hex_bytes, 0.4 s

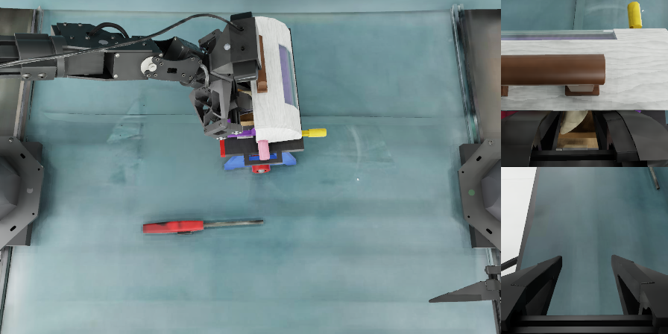R 271 645 -48, -89 46 0, 1 1 100, 44. L 9 636 283, 67 74 6, 8 0 -100, 21. Camera 783, 0 97 26, 100 0 0

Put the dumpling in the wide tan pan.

8008008008008008004F17FF7FF8027F97F67F776C
